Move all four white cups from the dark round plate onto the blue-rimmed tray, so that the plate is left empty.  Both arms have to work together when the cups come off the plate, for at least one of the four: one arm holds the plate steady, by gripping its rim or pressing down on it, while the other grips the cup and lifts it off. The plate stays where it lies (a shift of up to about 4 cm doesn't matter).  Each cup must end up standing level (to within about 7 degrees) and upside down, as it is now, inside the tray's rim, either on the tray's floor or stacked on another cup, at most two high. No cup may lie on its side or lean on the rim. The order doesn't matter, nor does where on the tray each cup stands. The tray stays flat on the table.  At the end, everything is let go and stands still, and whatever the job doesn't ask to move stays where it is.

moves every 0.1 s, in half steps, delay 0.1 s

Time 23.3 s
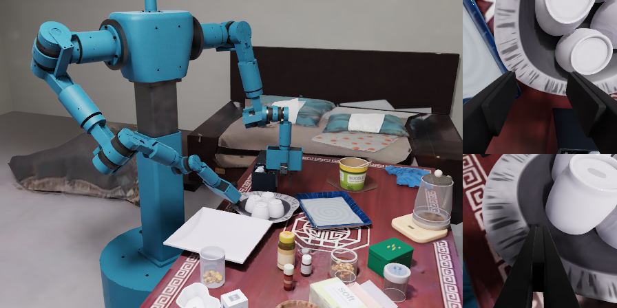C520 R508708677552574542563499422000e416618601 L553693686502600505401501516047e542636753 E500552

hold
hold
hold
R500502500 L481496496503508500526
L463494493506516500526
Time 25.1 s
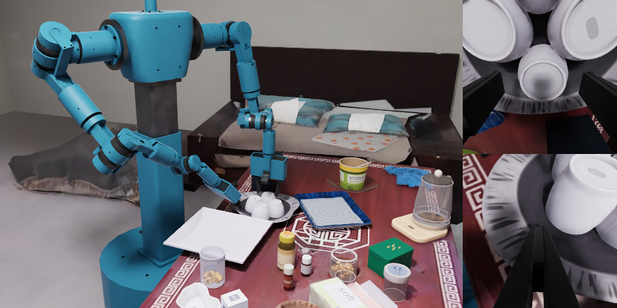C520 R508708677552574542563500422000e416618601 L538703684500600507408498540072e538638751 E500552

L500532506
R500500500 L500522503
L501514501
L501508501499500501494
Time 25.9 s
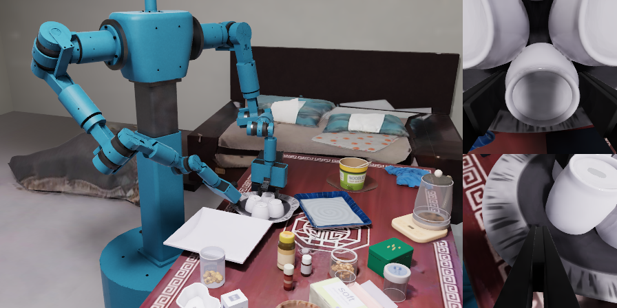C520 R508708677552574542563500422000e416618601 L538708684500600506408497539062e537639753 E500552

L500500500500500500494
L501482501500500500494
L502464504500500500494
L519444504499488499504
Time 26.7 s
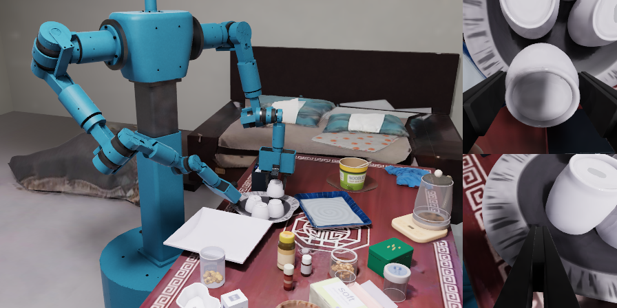C520 R508708677552574542563500422000e416618601 L555693687499600505401499513062e543636753 E500552

L619490502497458497500
L620494504497458497500
L617496501497458497500
L619496502499458499500
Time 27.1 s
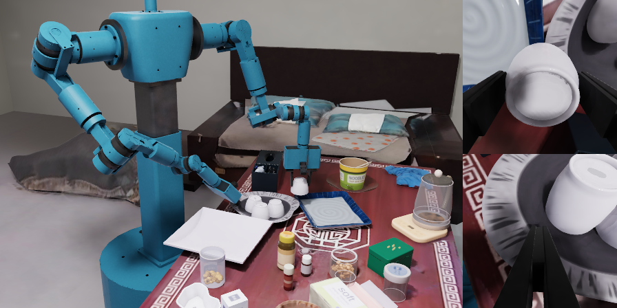C520 R508708677552574542563500422000e416618601 L577692687500600503401500485062e550631752 E500552

L619494502499458499500
L619498502497458497500
L616502502497458497500
L586522502499464499500
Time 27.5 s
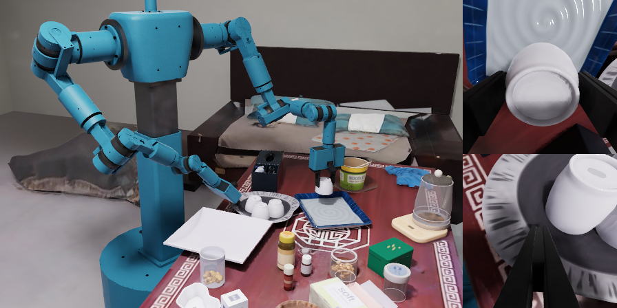C520 R508708677552574542563499422000e416618601 L604693688500600501412501452062e558625746 E500552

L559542501499470499500
L528542502499484499500
L506534500500494500500
L500520500
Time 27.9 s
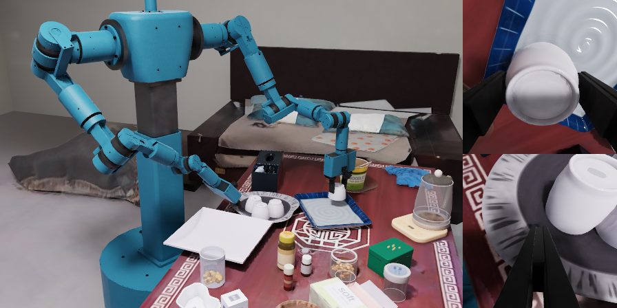C520 R508708677552574542563499422000e416618601 L610701688501600501418501443062e560622743 E500552

L500504500
R500502500
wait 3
L500512500
L499522499
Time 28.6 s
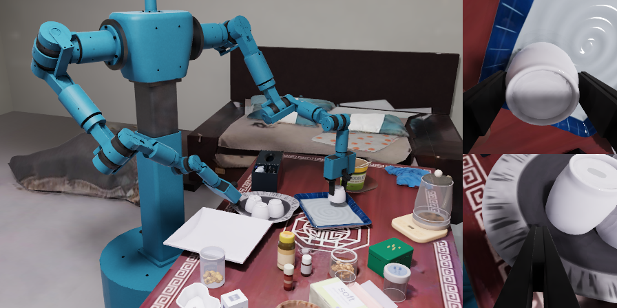C520 R508709677552574542563500422000e416618601 L610702688501600501418501442062e559622743 E500552

L500524500
L500524500
L500520500
L499516499
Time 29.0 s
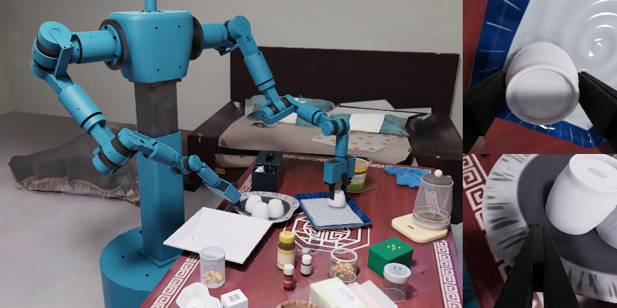C520 R508709677552574542563500422000e416618601 L610707688501600501419501442062e559622742 E500552

L500512500
L500508500
L500506500500500500514
L500502500500500500511
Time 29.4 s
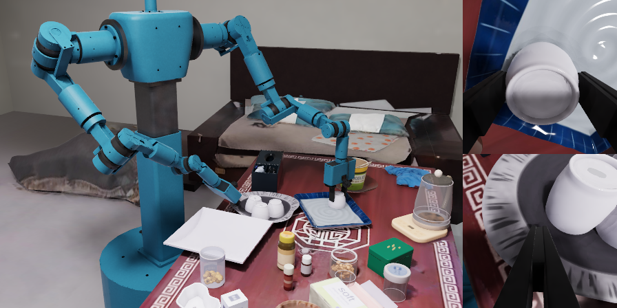C520 R508709677552574542563500422000e416618601 L610708688501600500419501442066e559622741 E500552

L500500500500500500506
hold
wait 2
L499482501
L500462500
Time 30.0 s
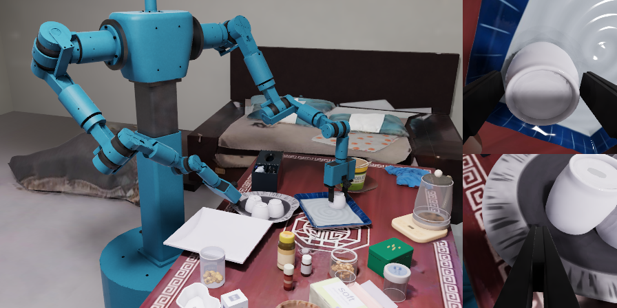C520 R508709677552574542563500422000e416618601 L610706687501600500418501442072e559622742 E500552

L497438497500508500500
L494418497500516500500
R500500500 L457434487499530499500
L422456478499542499500
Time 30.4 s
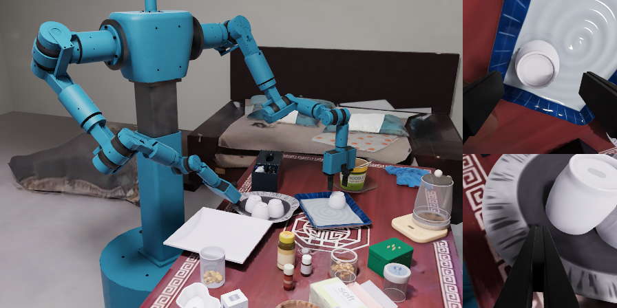C520 R508709677552574542563500422000e416618601 L604691685502600500410502457072e559623745 E500552

R499500501 L402486476500546500500
L399502470500546500500
L392506469501546501500
L392504469500546500500
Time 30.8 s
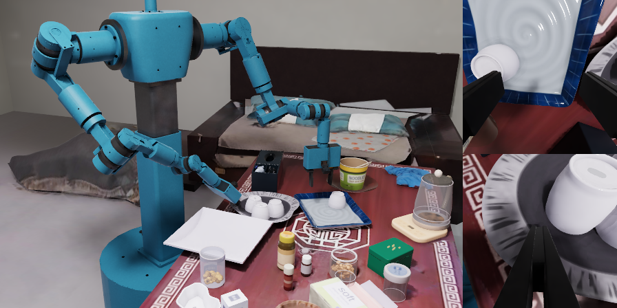C520 R508709677552574542563499422000e416618601 L585690680501600500401501487072e554628747 E500552

L390504471499546501500
L392506472499546501500
L393506471500546500500
L393506471500544500500
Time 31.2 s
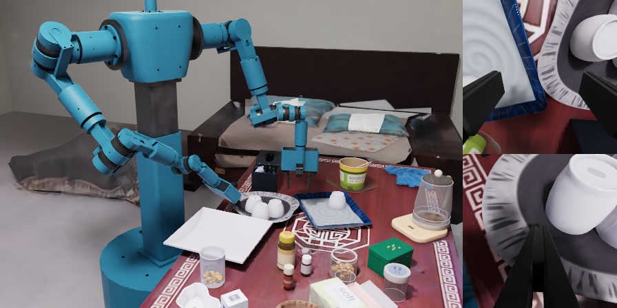C520 R508709677552574542563499422000e416618601 L562691674501600500402501521072e548632745 E500552

L404510473500540500500
L417514477500536500500
L450520486500522500500
L479526494500512500500
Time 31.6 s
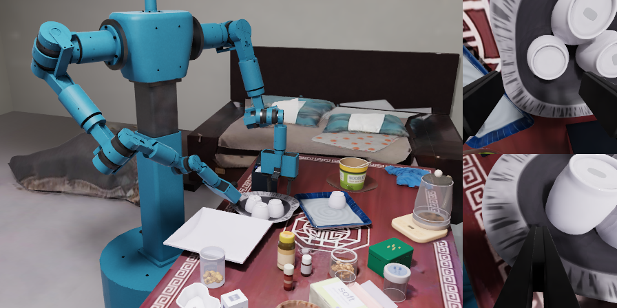C520 R508709677552574542563499422000e416618601 L545694669501600499411502546072e544634742 E500552

L493516499
L499506501
hold
hold
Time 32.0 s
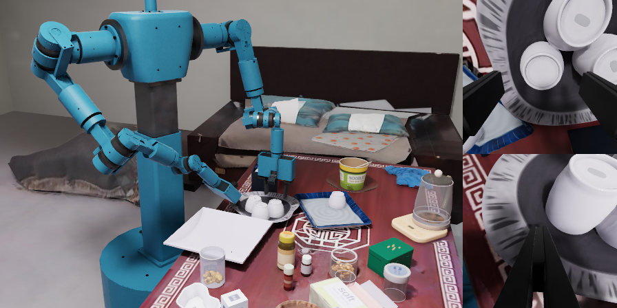C520 R508709677552574542563499422000e416618601 L544695669501600499412502547072e543635742 E500552

hold
L499516501500496500500
L500530503500492500500
L499540504497490500500
L500544503497488500500
L499540504500492500500
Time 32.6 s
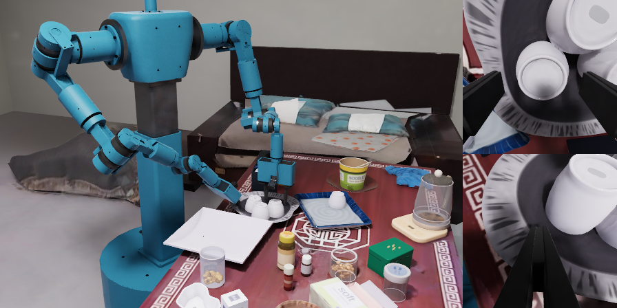C520 R508709677552574542563499422000e416618601 L545704669502600498409502540072e541636744 E500552

L499532501
L500522500
L500514500
R500502500 L500508500500500500494
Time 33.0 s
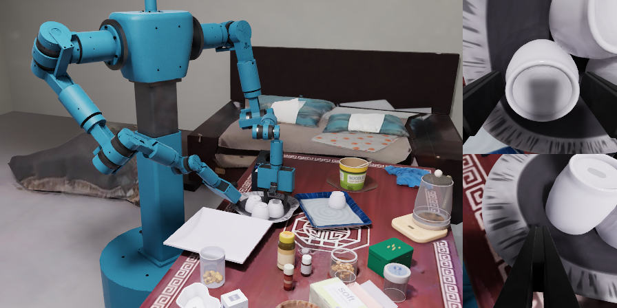C520 R508709677552574542563499422000e416618601 L545708669502600498408502540072e539637745 E500552

L500502500500500500494
L500500500500500500489
L500502500500500500489
R501500499 L500500500500500500489
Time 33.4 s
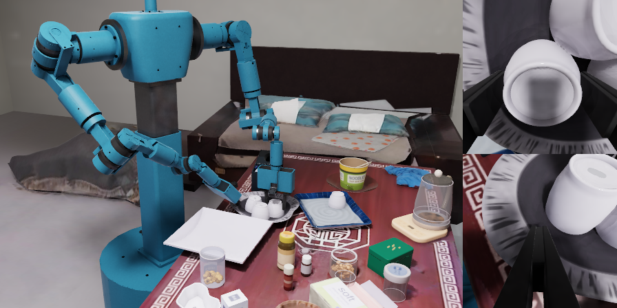C520 R508709677552574542563499422000e416618601 L545709669502600498408502540063e539637745 E500552

L500500500500500500494
L501480501500500500494
L504458501500500500494
L531438499500484500504
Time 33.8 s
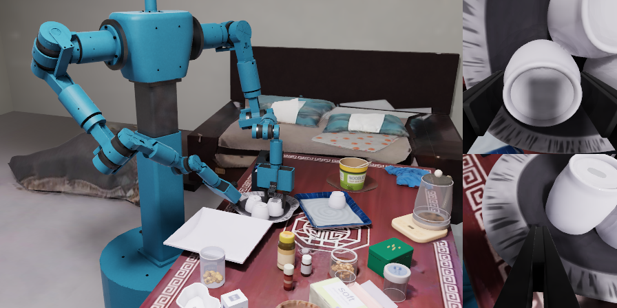C520 R508709677552574542563500422000e416618601 L545703670501600499407502538063e541636744 E500552

L555426497500468500500
L590446492499458501500
L617470490499454501500
L628484489500452500500
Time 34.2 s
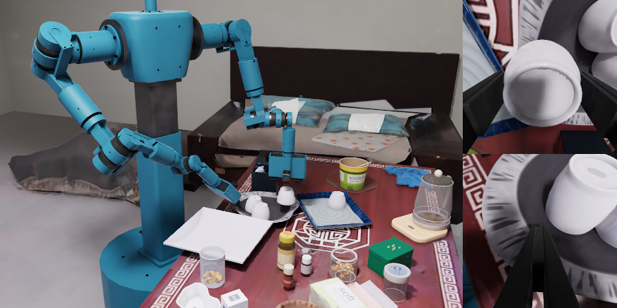C520 R508709677552574542563500422000e416618601 L562694669501600499401501511063e546632741 E500552

L627490488500452500500
L627490488500452500500
L628490486500452500500
L628492486500452500500
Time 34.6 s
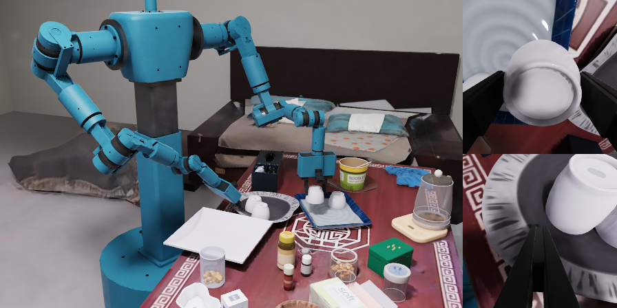C520 R508709677552574542563500422000e416618601 L593693667501600500405501470063e556621731 E500552

L627494488500454500500
L603516490500460500500
L575536491500464500500
L538540495501478501500
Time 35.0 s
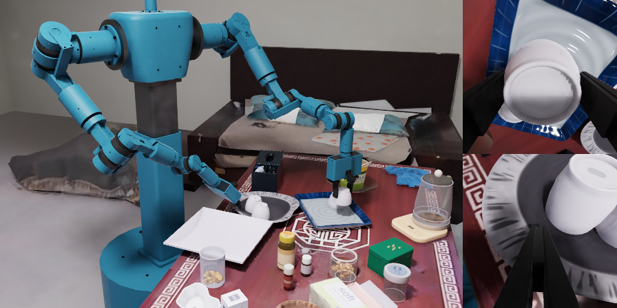C520 R508709677552574542563500422000e416618601 L613698665501600500417501445063e562610721 E500552

L507536498501490501500
L499520499
R499502501 L500504500
hold
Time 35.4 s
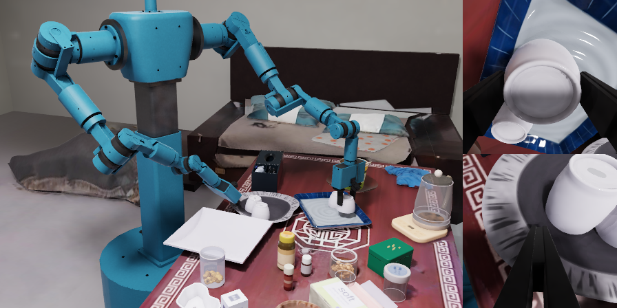C520 R508709677552574542563500422000e416618601 L613701665501600501419501442063e563606717 E500552

hold
hold
R500500500 L499510499
L499520499
L499524501
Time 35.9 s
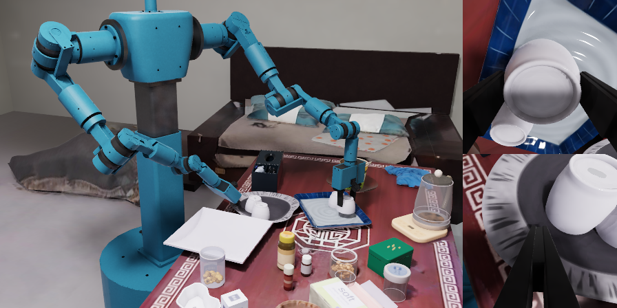C520 R508709677552574542563500422000e416618601 L613703665501600500419501442063e563605716 E500552

L500524503
L500520500
L500514497
L499510499
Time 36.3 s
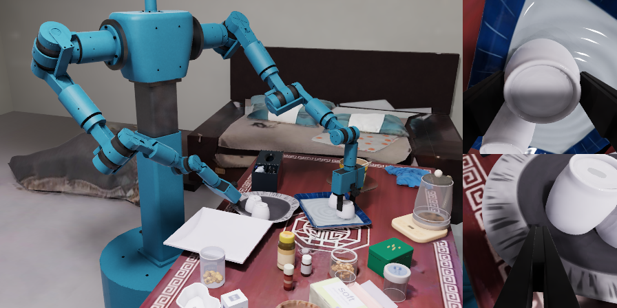C520 R508709677552574542563500422000e416618601 L613708665500600500419501442063e563602712 E500552

L500506500
L501504501500502500514
L500500500500502500510
L500502500500500500506
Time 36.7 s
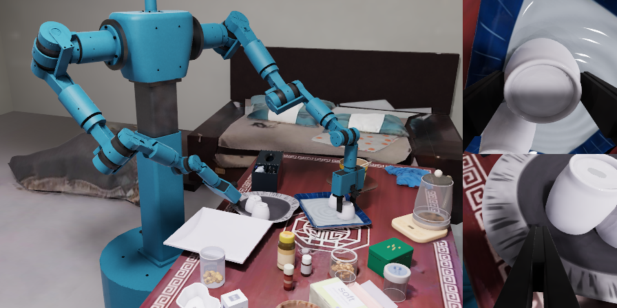C520 R508709677552574542563500422000e416618601 L613708664501600500418501443072e563600710 E500552

hold
hold
hold
hold
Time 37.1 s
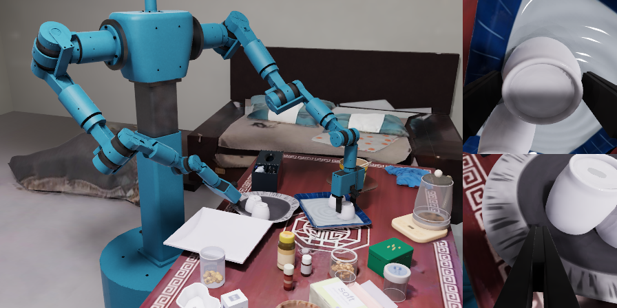C520 R508709677552574542563500422000e416618601 L613709665500600500418501442072e563602712 E500552

R500488500 L500478500
R499476499 L500456500
R497460494 L493428499
R494450489 L483408501499504499500
R485444472501502499540 L436440500497508500500
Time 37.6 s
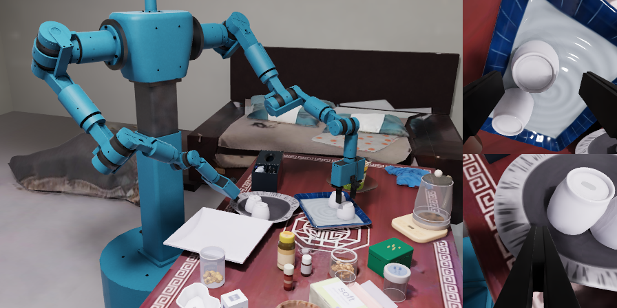C520 R506700676552575542563500423005e415615593 L609691663501600499417500444072e559613721 E500552

R476442458501502499540 L391476499497508500500
R469444446500500500540 L373494498497510500500
R464444442500500500540 L368506497497510500500
R466452440500500500531 L367508498497510500500
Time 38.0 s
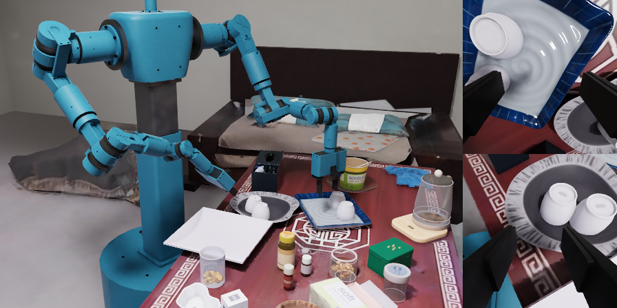C520 R500689667552574542563500422057e411611581 L586689664501600498414500449072e549625729 E500552

R467458444500500500515 L366506497496510502500
R473466453 L368506497496510502500
R478470460 L368506497497512500500
R485480472 L367506498499510501500e415538508
